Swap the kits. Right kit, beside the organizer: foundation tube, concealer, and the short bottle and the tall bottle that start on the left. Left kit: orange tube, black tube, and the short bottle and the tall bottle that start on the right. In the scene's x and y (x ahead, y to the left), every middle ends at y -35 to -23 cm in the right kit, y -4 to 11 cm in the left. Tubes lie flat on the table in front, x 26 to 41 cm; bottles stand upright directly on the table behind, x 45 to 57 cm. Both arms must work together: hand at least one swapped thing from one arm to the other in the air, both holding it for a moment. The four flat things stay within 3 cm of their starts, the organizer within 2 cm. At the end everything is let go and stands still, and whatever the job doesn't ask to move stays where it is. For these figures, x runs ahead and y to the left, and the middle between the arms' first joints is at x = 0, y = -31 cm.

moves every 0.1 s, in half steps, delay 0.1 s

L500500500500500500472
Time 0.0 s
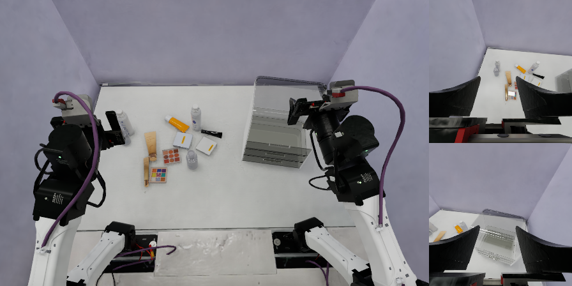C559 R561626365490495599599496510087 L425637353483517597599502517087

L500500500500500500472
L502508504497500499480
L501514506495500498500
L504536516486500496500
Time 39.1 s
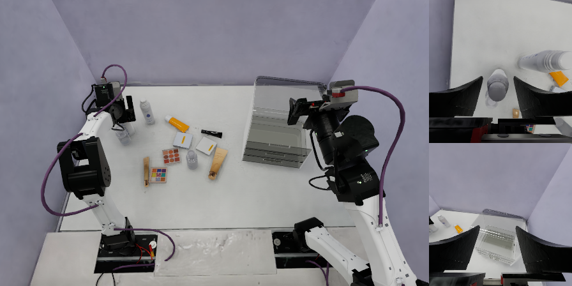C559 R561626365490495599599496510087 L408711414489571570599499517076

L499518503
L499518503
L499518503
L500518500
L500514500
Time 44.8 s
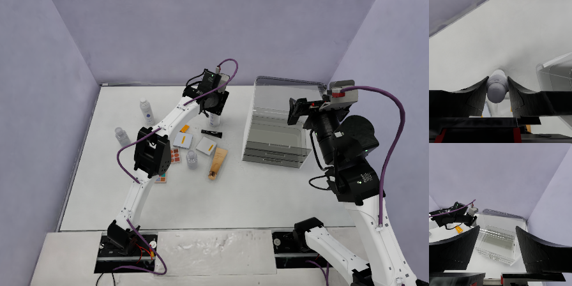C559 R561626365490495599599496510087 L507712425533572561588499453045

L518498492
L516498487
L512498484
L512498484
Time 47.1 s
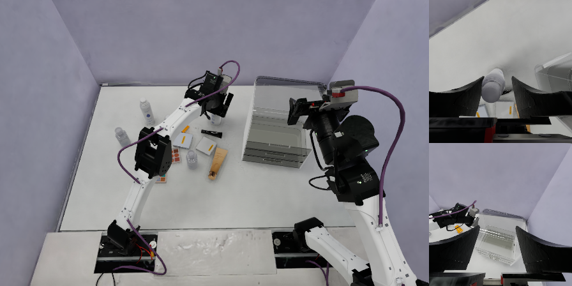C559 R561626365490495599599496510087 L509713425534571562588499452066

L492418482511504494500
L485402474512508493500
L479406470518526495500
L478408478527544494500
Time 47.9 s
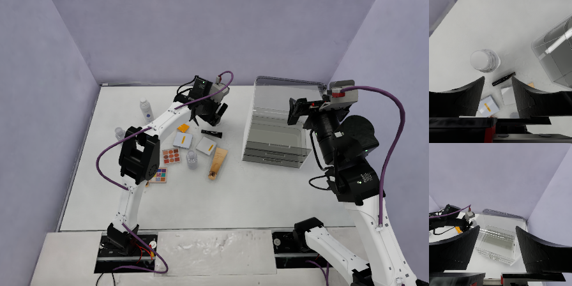C559 R561626365490495599599496510087 L502713413549572549569503428066

L472474490544604496500
L480472484543608495500
L483474477540604494500
L479488470532598496500
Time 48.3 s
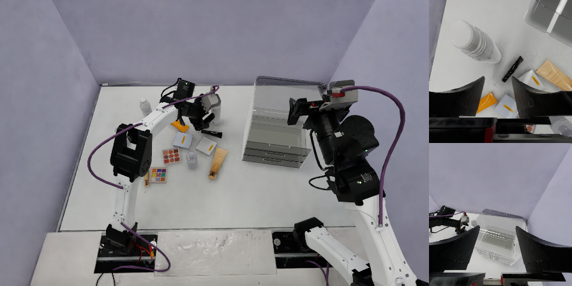C559 R561626365490495599599496510087 L495718412564568535537512408066

L481498469524586498500
L484504475519574497500
L487504473512560498500
L487498473509548495500
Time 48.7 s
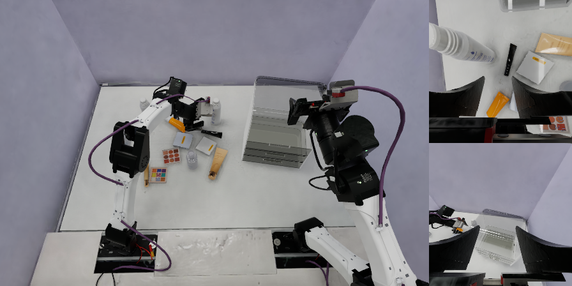C559 R561626365490495599599496510087 L490720410574566515497525403066

L493488479506534494500
L494482485502524492500
L497478490501516493500
L497478495500510491500
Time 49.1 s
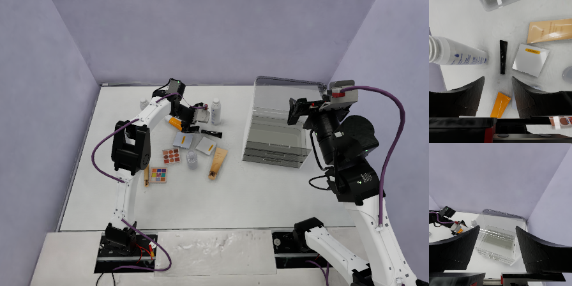C559 R561626365490495599599496510087 L488722407574567503479528407066

L495480496498506492500
L496480497497502490500
L496480497495502491500
L496480497495502491500
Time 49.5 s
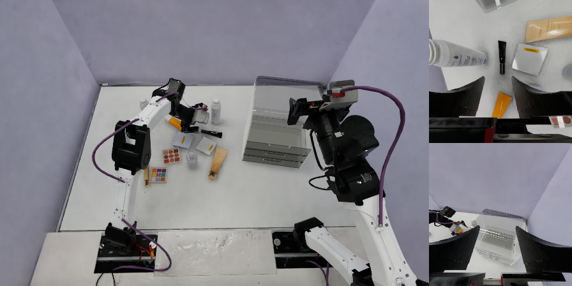C559 R561626365490495599599496510087 L488722406574567501475530408066

L496480497495502491500
L497480499496500493500
L498480501498500492500
L498480501498500492500
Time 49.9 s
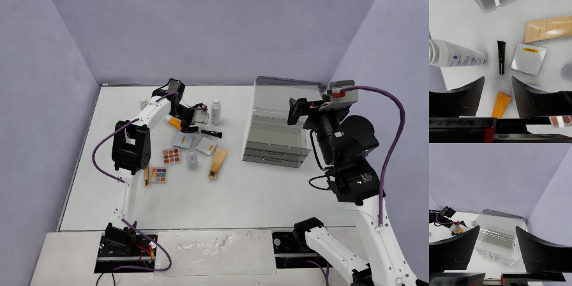C559 R561626365490495599599496510087 L488722406574567501475529408066

L498480501498500492500
L498480501498500492500
L498480501498500492500
L498480501498500492500
L498482501497500495500
L500486500
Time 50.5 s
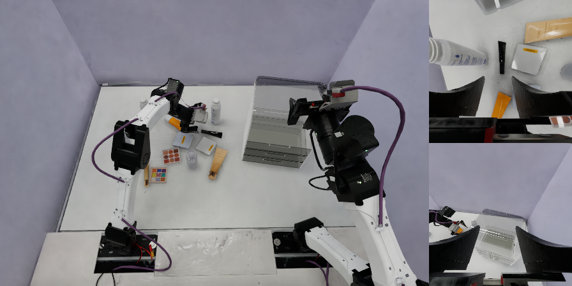C559 R561626365490495599599496510087 L487721406576565501476529407066

L501490497
L503496496
L503498496
L501498497
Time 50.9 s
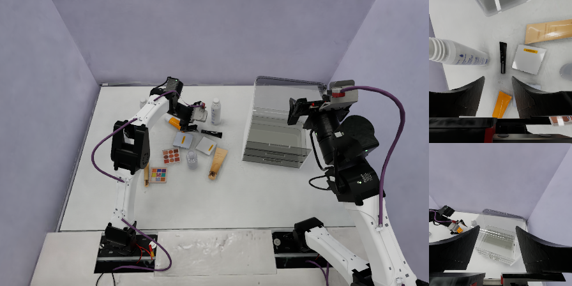C559 R561626365490495599599496510087 L487720407576565501476529407066

hold
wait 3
L502498499499500498460
L502500499499500498460
L502504499498500501472
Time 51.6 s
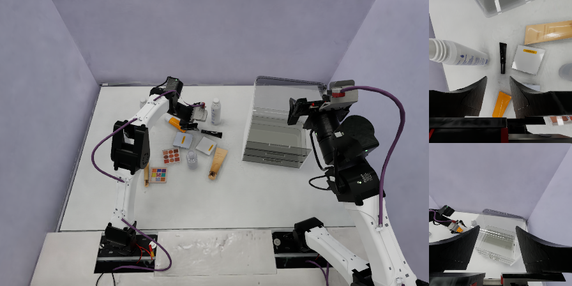C559 R561626365490495599599496510087 L487719406577564500476529407054

L502510499495500503500
L506518499489500506500
L509528500482500510500
L511538494477498513500
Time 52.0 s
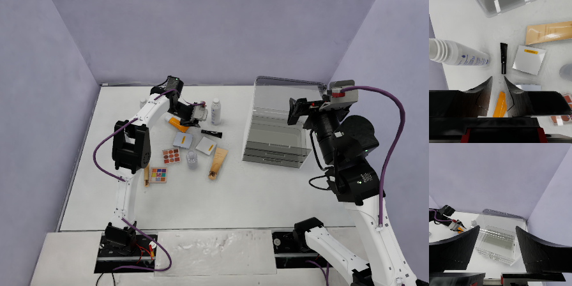C559 R561626365490495599599496510087 L488720407576564499476528407027

L514542488472498515500
L512542480473498517500
L511538478473498517500
L511540474476498518500
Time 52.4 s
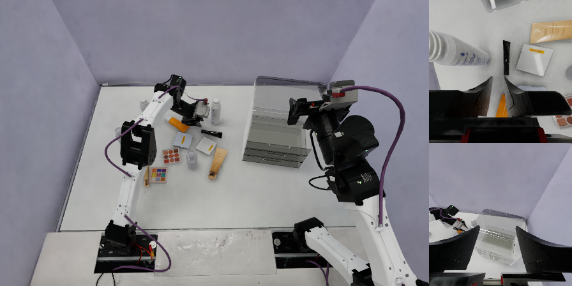C559 R561626365490495599599496510087 L489724410575566495475520405027

L513542474477498517500
L512544475484498516500
L511542478487498514500
L507534480491498512500
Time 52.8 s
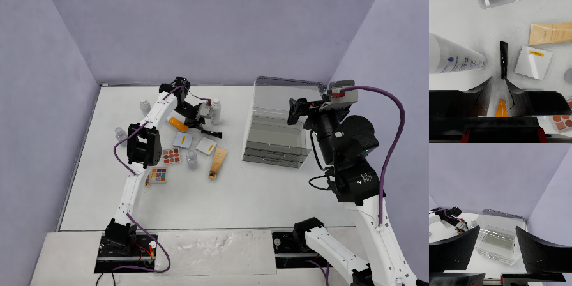C559 R561626365490495599599496510087 L491727409573567490475513404027

L506532483492498511500
L503532485492496511500
L503532485492498511500
L504528486495498512500
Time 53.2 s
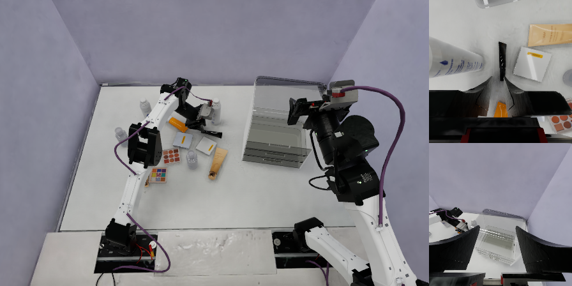C559 R561626365490495599599496510087 L491728408573568489475511404027

L503528485495498512500
L501528486495498512500
L501528486495498512500
L503528485495498512500
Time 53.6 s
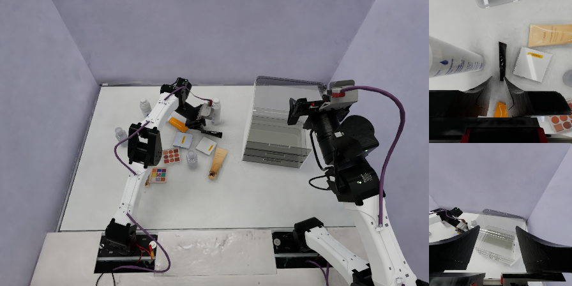C559 R561626365490495599599496510087 L491728408573568489475511404027

L503528485495500512500
L503532485495500512500
L504536482495500512500
L503540480495500512500
L504544477495500512500
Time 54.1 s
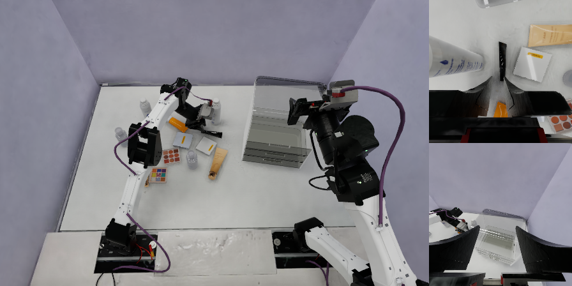C559 R561626365490495599599496510087 L491728408573568489476511404027

L505546477495500512500
L505550477493500513500
L505550477492500511500
L505550477491500512500
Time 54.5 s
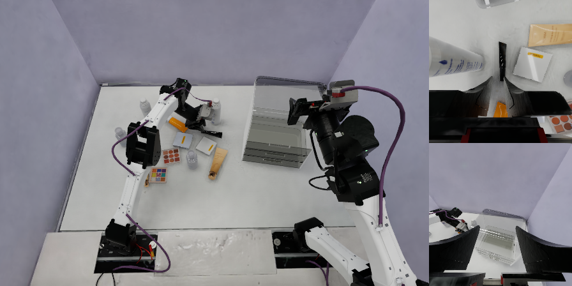C559 R561626365490495599599496510087 L491728408573567490476512404027

L505550477491500512500
L505550477491500512500
L505550477491500512500
L505550477491500512500
L505550477491500512500
L505550477491500512500
L505540479492500511506
L502530483493500508506
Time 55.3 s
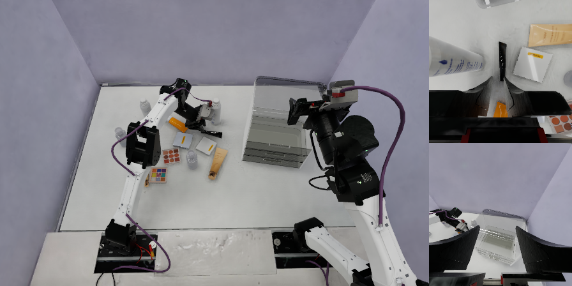C559 R561626365490495599599496510087 L491728408573567490476513404027

L500510488497500504505
L496492493498500501500
L495486491496500505500
L497482486493500508500
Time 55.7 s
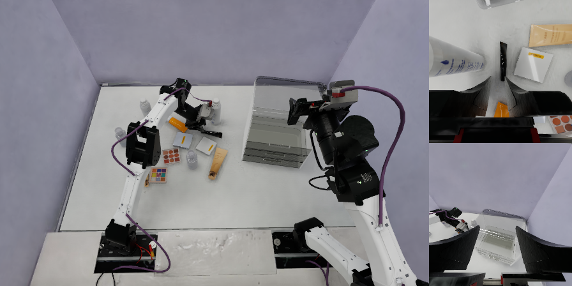C559 R561626365490495599599496510087 L492728408574567491476513404032

L495482487494500510500
L493496483492500514500
L491512480490500515500
L493520483492500514500
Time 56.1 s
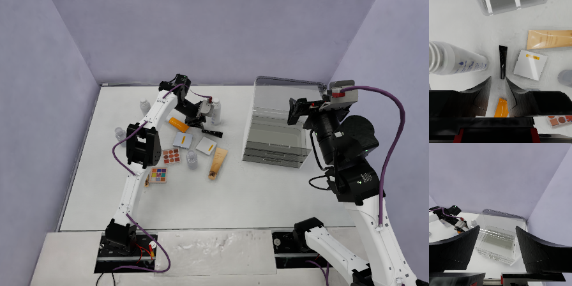C559 R561626365490495599599496510087 L492723409574567491476513404032

L494520485493500513500
L496516489495502512500
L498516492497502511500
L498516492499502510500
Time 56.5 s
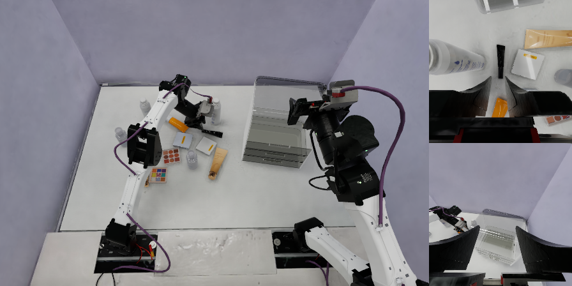C559 R561626365490495599599496510087 L491723408572568489476510403032

L496516489496502509500
L497516490499502510500
L497514490499502510500
L498514492500500509500
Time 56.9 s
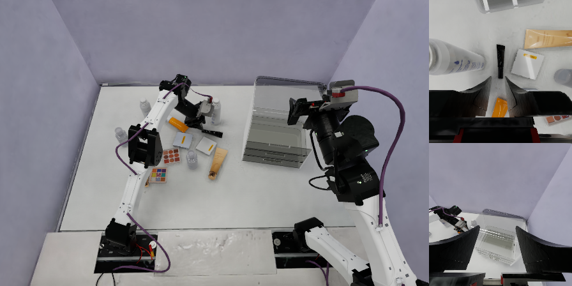C559 R561626365490495599599496510087 L491724408572568488476509403032

L498514492500500509500
L498514492500502509500
L499502498502502508500
L500496500504502507500
